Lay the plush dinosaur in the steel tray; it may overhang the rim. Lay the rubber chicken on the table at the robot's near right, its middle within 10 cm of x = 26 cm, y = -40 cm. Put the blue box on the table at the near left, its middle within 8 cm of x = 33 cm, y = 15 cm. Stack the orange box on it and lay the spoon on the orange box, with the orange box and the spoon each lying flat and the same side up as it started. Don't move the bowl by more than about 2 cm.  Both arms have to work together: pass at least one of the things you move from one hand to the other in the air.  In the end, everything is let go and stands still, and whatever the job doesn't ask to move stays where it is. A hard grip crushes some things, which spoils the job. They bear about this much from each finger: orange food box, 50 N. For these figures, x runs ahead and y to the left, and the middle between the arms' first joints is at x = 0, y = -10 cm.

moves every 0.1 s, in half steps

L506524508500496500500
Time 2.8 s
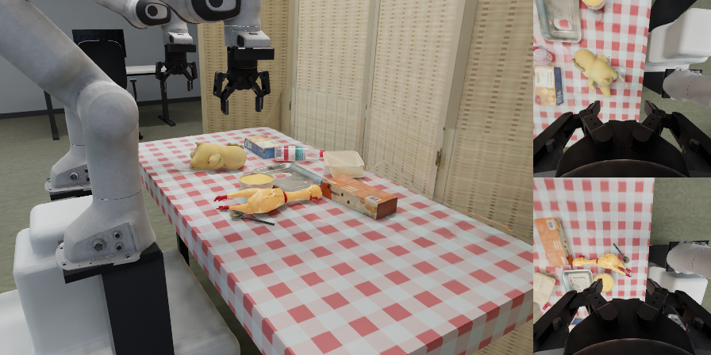C521 R484554507497600501412497453085e383467450 L421556615497600496415495448085e322467559

L512548516502490500500
L520576526502486500500
L522596532502482500500
L522606534502480502500
L522608536502480502500
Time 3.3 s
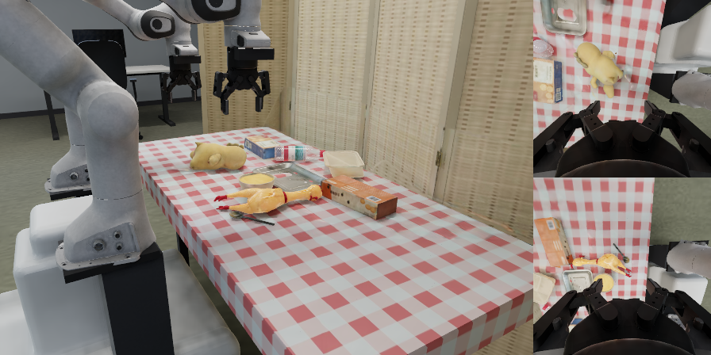C521 R484554507497600501412497453085e383467450 L424568619499600498418498442085e329464562

L522606534502480502500
L522604534502480502500
L522604534502478502490
L522604534502478502490
L516578526502484502492
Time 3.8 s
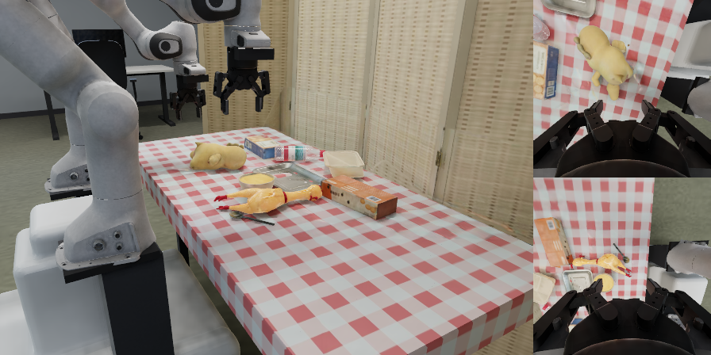C521 R484554507497600501412497453085e383467450 L429584625500600499425499433075e343460570

L514574522502486502500
L516566520502488502500
L516560522502488502500
L512550518502490502500
L512544516502490502500
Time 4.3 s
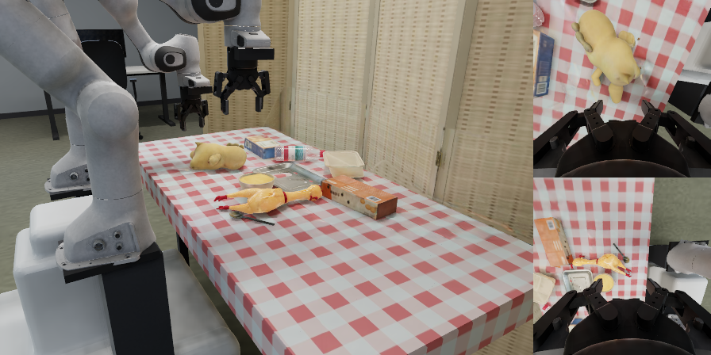C521 R484554507497600501412497453085e383467450 L430594627500600499429500429075e352460576

L514540516502490502500
L514536516502492502500
L512534514502492502500
L510532514502494502500
L510532514502494502500
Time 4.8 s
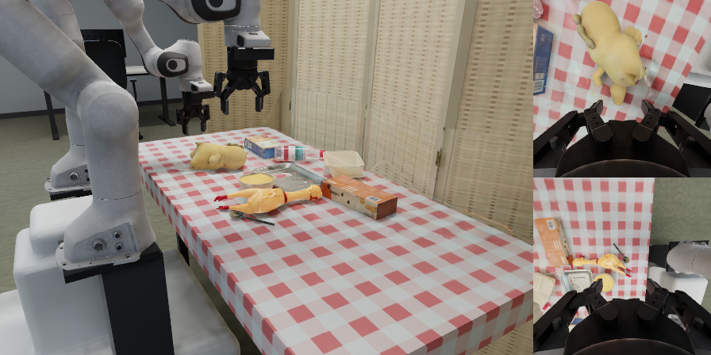C521 R484554507497600501412497453085e383467450 L432598629500600500432500427075e357460580

L510532512502494502500
L508528512502494502500
L508524510
L506518508
L504514508
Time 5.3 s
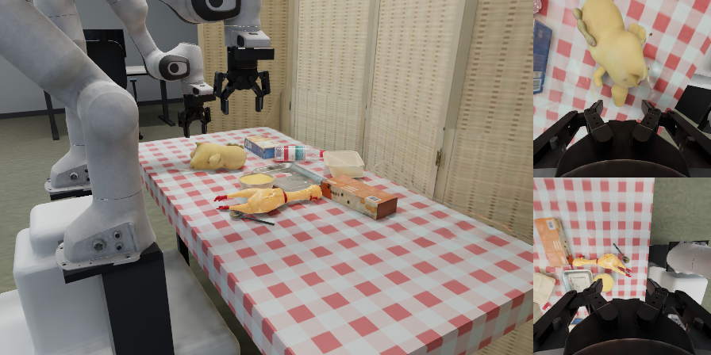C521 R484554507497600501412497453085e383467450 L432601630500600500433500426075e360460582

L504512506
L504510506
L502510506
L502508504
L502506504
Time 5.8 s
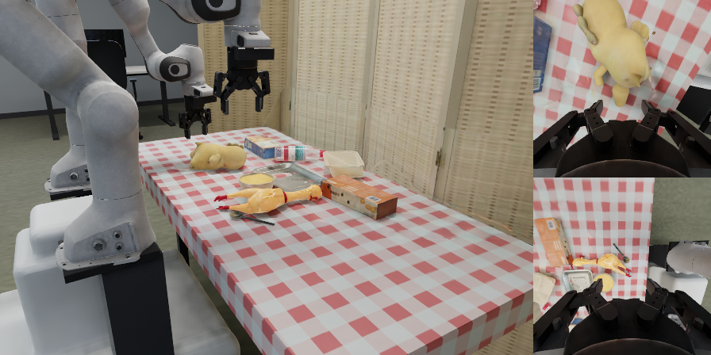C521 R484554507497600501412497453085e383467450 L433602630500600501434500425075e362461582

L500502502
hold
hold
hold
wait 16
L498524498
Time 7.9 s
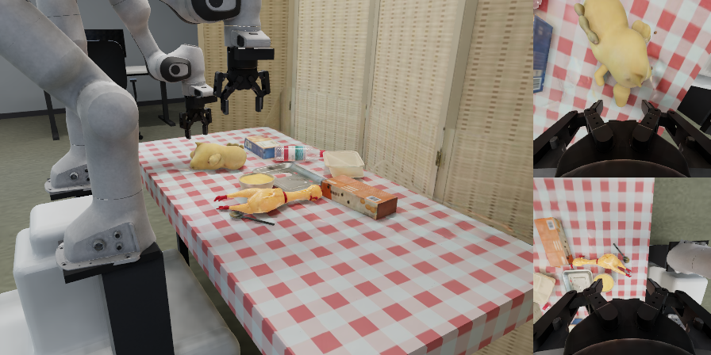C521 R484554507497600501412497453085e383467450 L433602631500600501434500425075e363461583

L500548500
L502572502500502500500
L504594506
L506602508
L508602510498502500500
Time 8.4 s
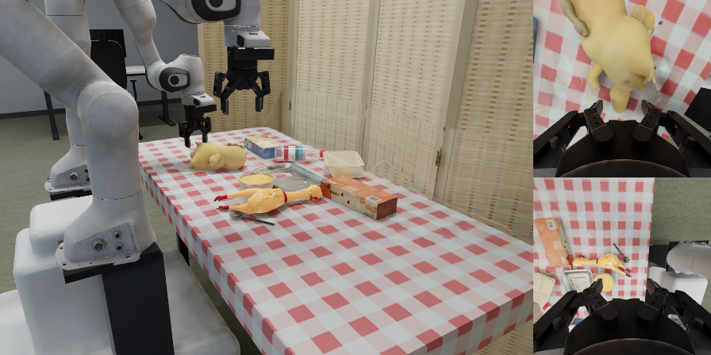C521 R484554507497600501412497453085e383467450 L432612630500600501434501425075e369463588

L508584510
L510566512
L512542514
L514526514
L514516516500502500460
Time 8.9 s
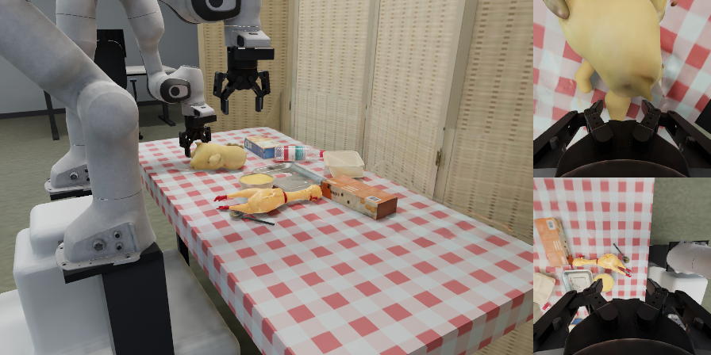C521 R484554507497600501412497453085e383467450 L432620630500600501434500425073e377466593

L512512516500502500460
L510514514500502500460
L508514514500502500460
L506514512500502500460
L506514512500502500460
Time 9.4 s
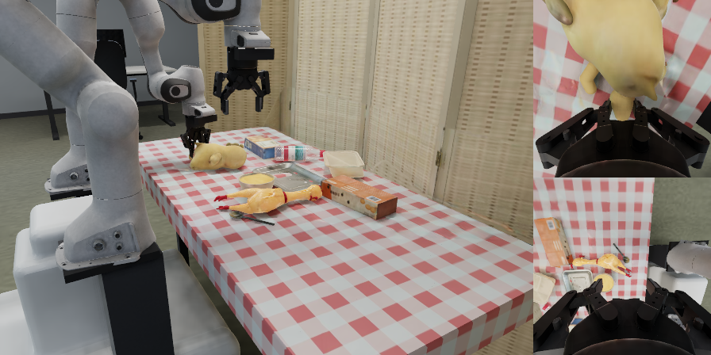C521 R484554507497600501412497453085e383467450 L432620630500600501434501425038e377466593

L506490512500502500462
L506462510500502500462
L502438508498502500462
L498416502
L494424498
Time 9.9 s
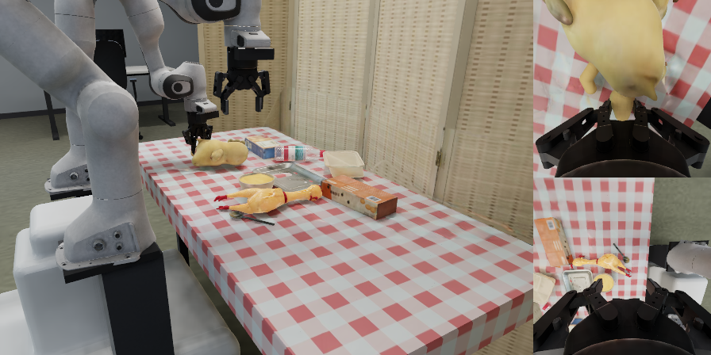C521 R484554507497600501412497453085e383467450 L434616633500600501433501426038e375465592

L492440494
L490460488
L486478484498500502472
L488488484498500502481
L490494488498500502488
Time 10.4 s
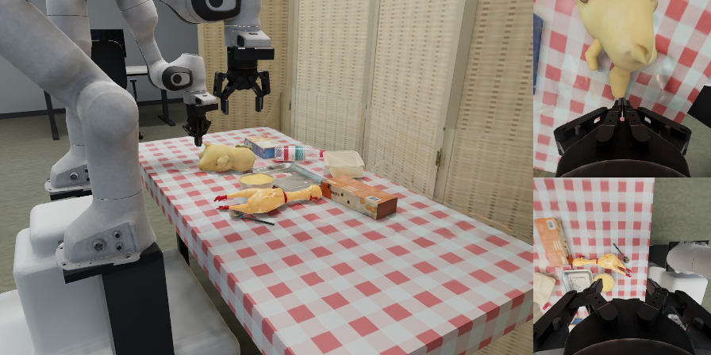C521 R484554507497600501412497453085e383467450 L433610633500600501433501426002e369463588

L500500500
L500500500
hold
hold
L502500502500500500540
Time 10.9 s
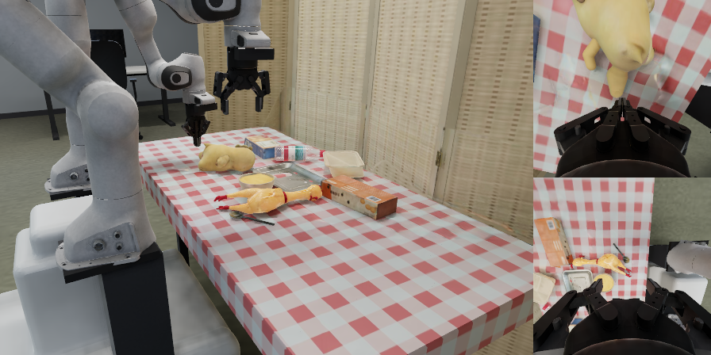C521 R484554507497600501412497453085e383467450 L433609632499600500432500426003e369462588

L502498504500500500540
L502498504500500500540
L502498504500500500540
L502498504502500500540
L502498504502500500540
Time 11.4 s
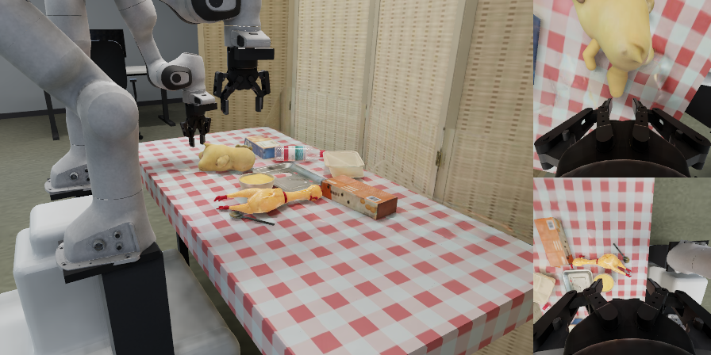C521 R484554507497600501412497453085e383467450 L433609632499600500432500426045e368462587

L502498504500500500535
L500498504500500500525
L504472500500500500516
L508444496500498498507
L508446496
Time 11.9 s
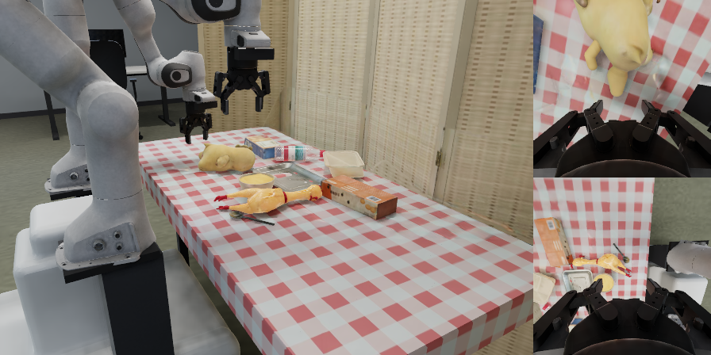C521 R484554507497600501412497453085e383467450 L433606632499600500432500426075e366462586

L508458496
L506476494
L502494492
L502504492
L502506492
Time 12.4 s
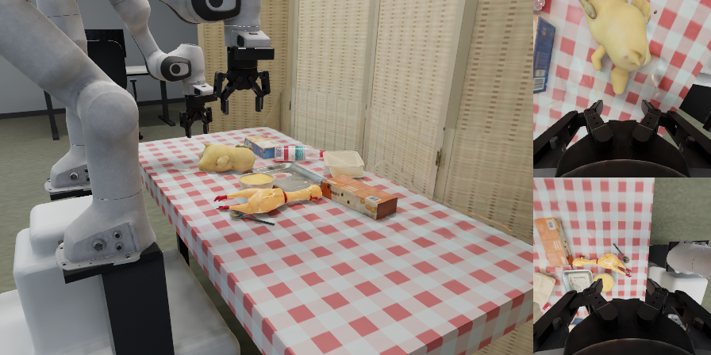C521 R484554507497600501412497453085e383467450 L433601632501600501433501426075e362461583

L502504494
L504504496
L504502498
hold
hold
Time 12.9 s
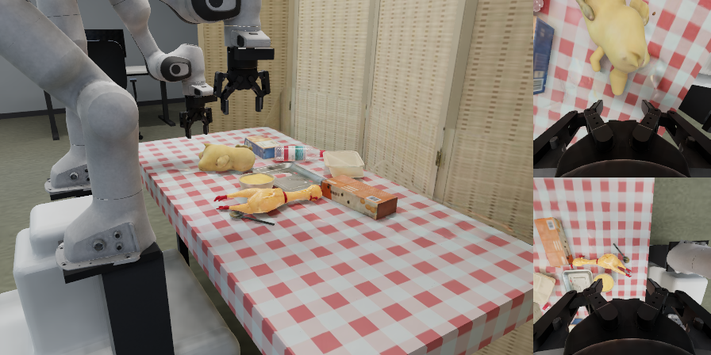C521 R484554507497600501412497453085e383467450 L433602632500600500433501426075e363461583

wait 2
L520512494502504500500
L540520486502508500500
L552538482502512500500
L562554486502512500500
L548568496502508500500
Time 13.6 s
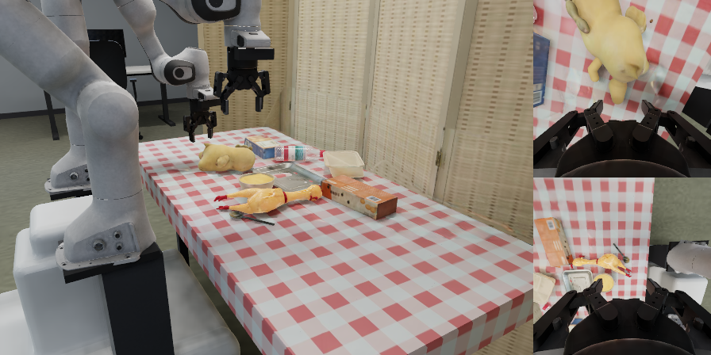C521 R484554507497600501412497453085e383467450 L439606627500600500429500430075e367462585

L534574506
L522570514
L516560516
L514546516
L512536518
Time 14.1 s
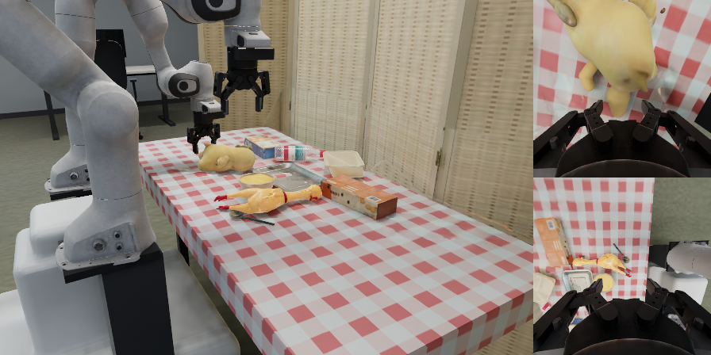C521 R484554507497600501412497453085e383467450 L440616626499600499428498430075e378465591

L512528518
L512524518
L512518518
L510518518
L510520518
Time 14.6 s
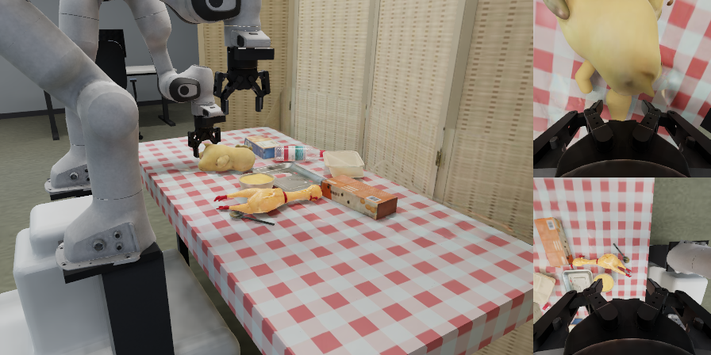C521 R484554507497600501412497453085e383467450 L441620626499600499428498430075e381467593

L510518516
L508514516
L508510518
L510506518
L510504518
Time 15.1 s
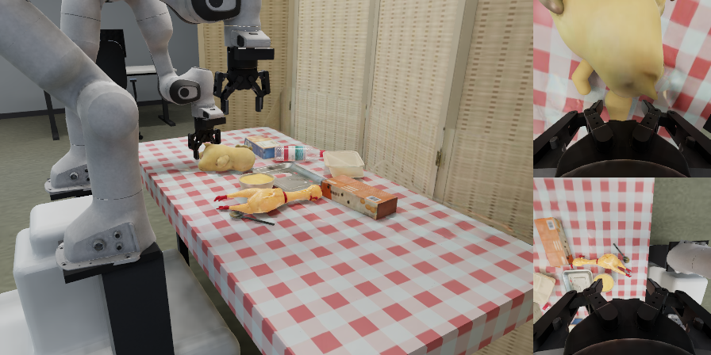C521 R484554507497600501412497453085e383467450 L441622626499600499428499430075e382468594

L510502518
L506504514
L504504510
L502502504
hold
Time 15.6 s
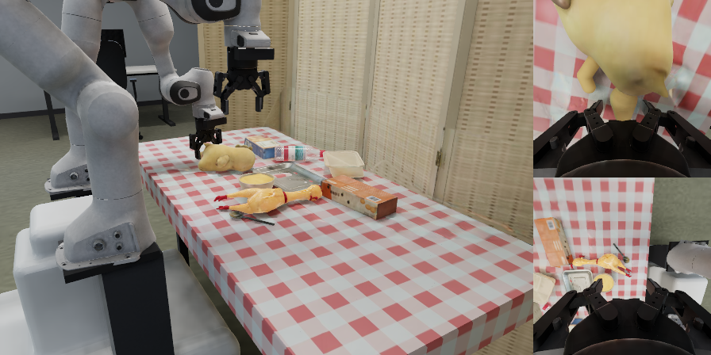C521 R484554507497600501412497453085e383467450 L442622629500600501428501431075e383469595

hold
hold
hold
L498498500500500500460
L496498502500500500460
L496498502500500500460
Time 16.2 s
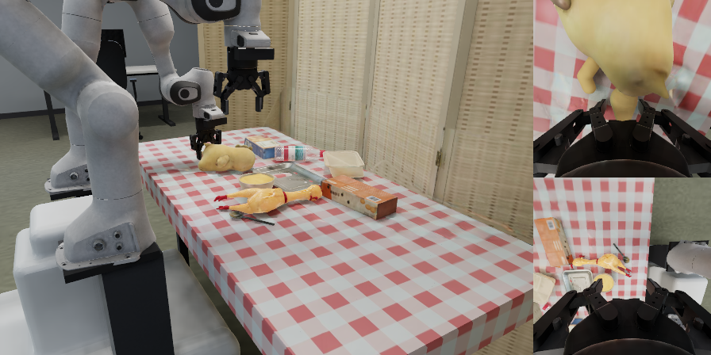C521 R484554507497600501412497453085e383467450 L442622629500600501428501431058e383469595

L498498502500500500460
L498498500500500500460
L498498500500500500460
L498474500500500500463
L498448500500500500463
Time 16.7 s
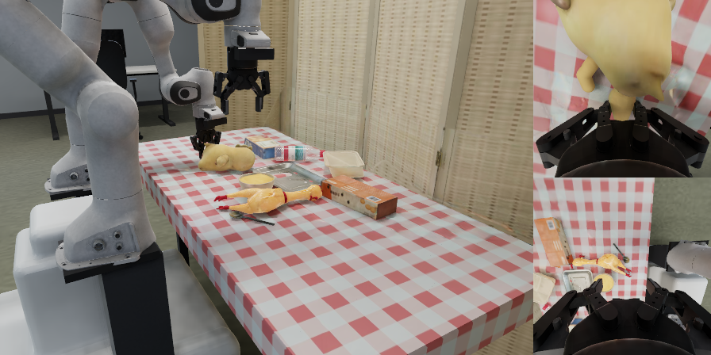C521 R484554507497600501412497453085e383467450 L442622629500600501428501431037e382468595

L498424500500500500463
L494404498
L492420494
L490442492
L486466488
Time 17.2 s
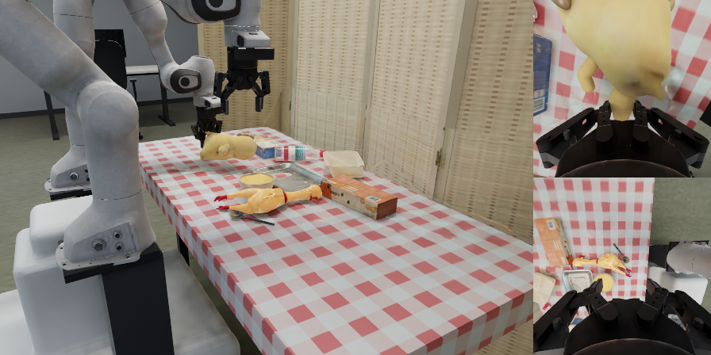C521 R484554507497600501412497453085e383467450 L444611631501600503428503431037e375465590

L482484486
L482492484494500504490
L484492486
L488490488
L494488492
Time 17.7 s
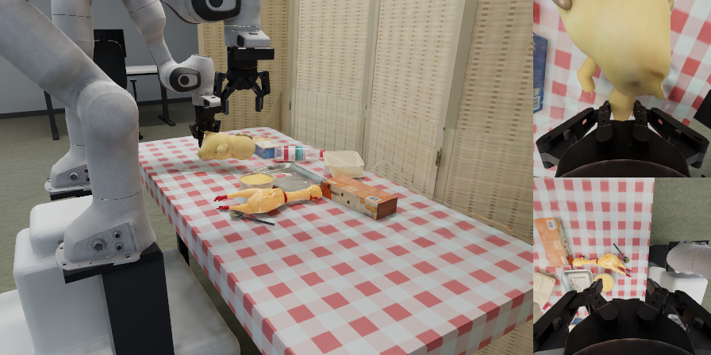C521 R484554507497600501412497453085e383467450 L442610629499600501429500430037e374464589

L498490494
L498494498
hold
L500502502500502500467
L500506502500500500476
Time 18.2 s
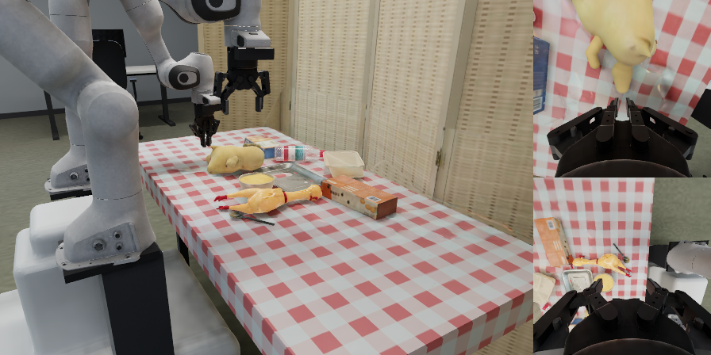C521 R484554507497600501412497453085e383467450 L442609628500600501428501431011e372463588

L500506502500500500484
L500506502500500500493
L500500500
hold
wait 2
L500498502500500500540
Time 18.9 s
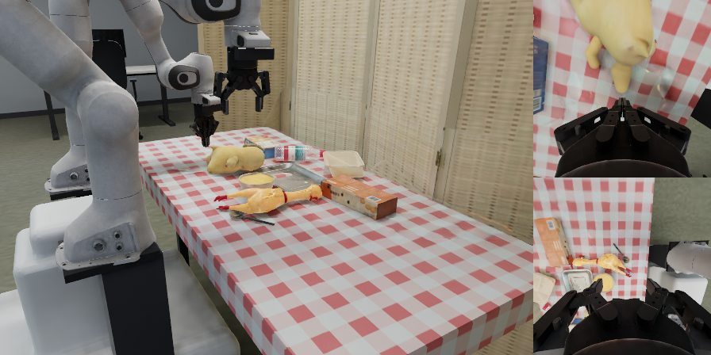C521 R484554507497600501412497453085e383467450 L442609628500600501428500431003e372463588

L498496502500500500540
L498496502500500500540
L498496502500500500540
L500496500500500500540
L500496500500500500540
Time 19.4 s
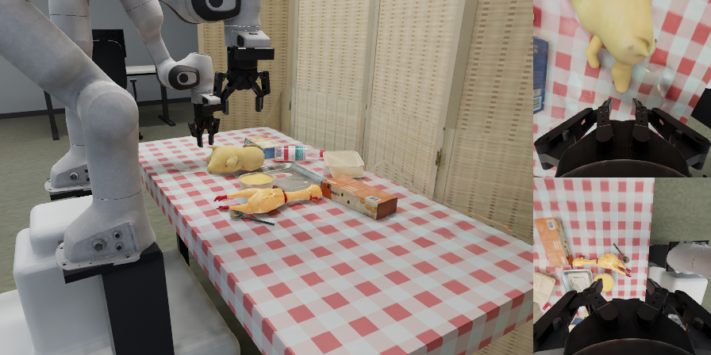C521 R484554507497600501412497453085e383467450 L441609629500600501428500431045e372463588

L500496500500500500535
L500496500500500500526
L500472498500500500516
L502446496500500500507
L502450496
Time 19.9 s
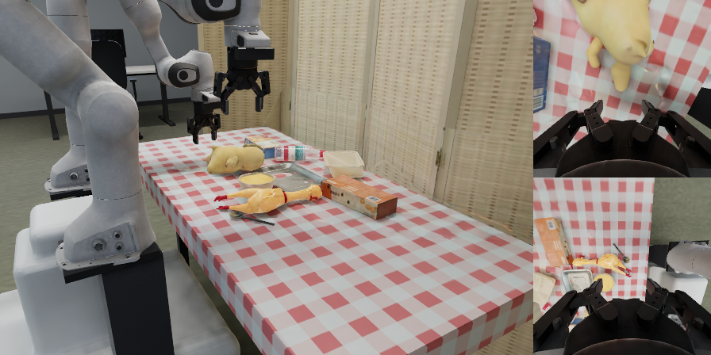C521 R484554507497600501412497453085e383467450 L441606628500600500428500431075e370462587

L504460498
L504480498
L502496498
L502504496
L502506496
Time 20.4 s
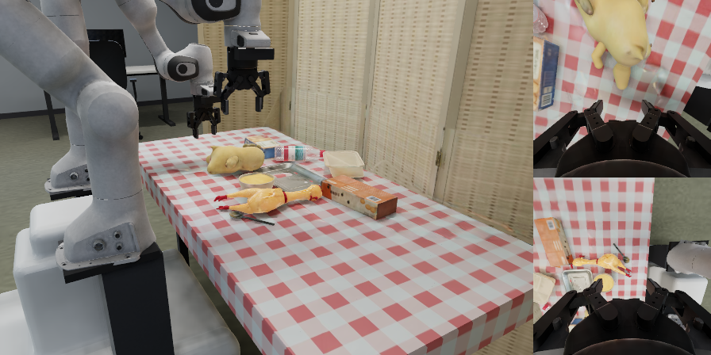C521 R484554507497600501412497453085e383467450 L441601628500600501428501431075e366461584

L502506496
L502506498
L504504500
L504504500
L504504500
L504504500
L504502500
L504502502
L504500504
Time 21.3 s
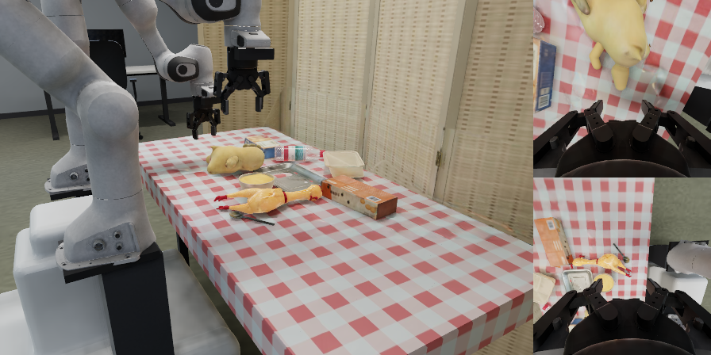C521 R484554507497600501412497453085e383467450 L441602628500600500428500431075e366461584

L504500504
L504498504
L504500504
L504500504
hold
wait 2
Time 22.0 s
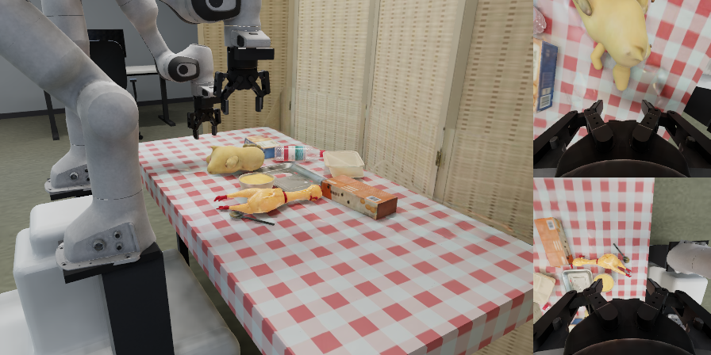C521 R484554507497600501412497453085e383467450 L442602628500600500428500431075e367462584

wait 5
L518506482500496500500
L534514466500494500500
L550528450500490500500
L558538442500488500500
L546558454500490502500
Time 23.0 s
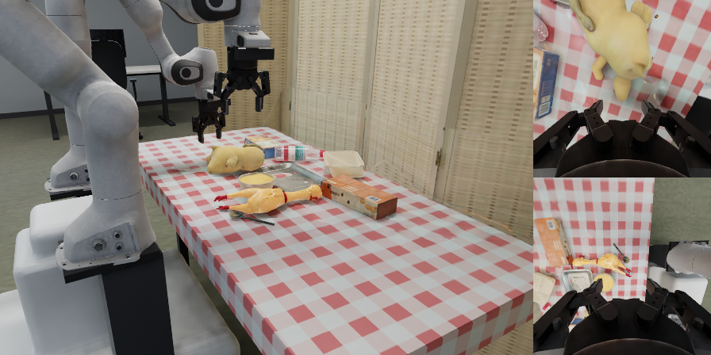C521 R484554507497600501412497453085e383467450 L448605622501600501430501428075e371463585

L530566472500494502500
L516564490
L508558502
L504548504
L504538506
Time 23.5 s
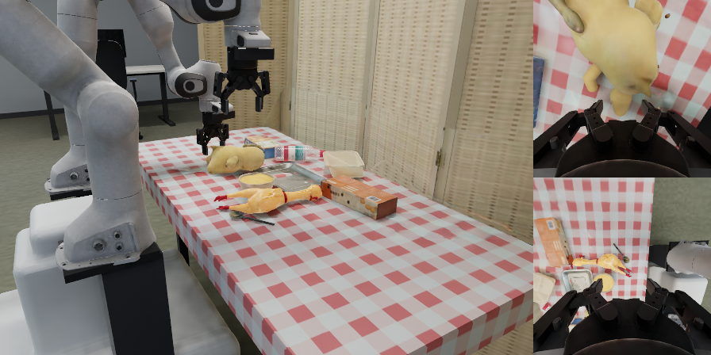C521 R484554507497600501412497453085e383467450 L450615618500600499432500427075e381466590

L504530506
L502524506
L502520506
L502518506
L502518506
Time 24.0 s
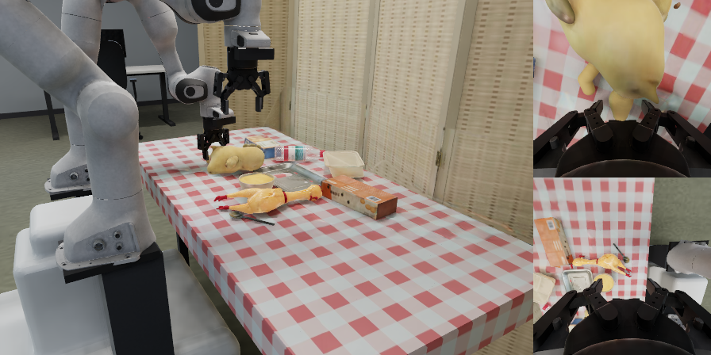C521 R484554507497600501412497453085e383467450 L451620619500600499432500427075e384468592

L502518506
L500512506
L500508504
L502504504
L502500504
